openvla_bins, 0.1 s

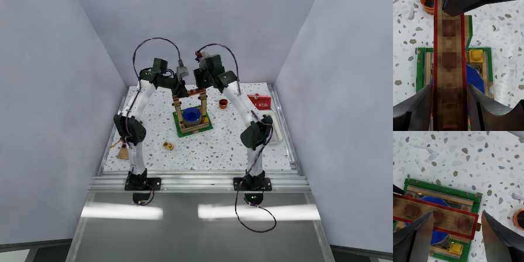R 26 -262 874, -41 -37 84, 87 -45 23, 47. L -56 -215 904, 85 6 52, 27 80 -53, 32. Camera 932, -5 -51 -86

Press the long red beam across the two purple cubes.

128 128 128 128 128 128 13 128 128 128 128 128 128 0
